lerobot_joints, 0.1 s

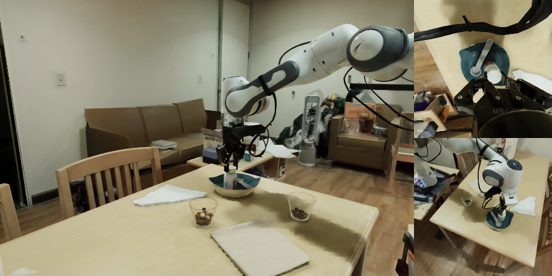R joints -24 49 15 -75 -13 122 13, 724 -169 96, -1 0 -100, 32 95 0, 43. Camera 231 750 459, 54 -81 -23, -83 -55 1
{"j1.pos": -23.9, "j2.pos": 48.8, "j3.pos": 15.1, "j4.pos": -75.2, "j5.pos": -13.0, "j6.pos": 122.0, "j7.pos": 13.0, "grip.pos": 49}

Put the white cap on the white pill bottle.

{"j1.pos": -23.7, "j2.pos": 49.2, "j3.pos": 14.9, "j4.pos": -75.4, "j5.pos": -13.5, "j6.pos": 123.5, "j7.pos": 13.2, "grip.pos": 4}
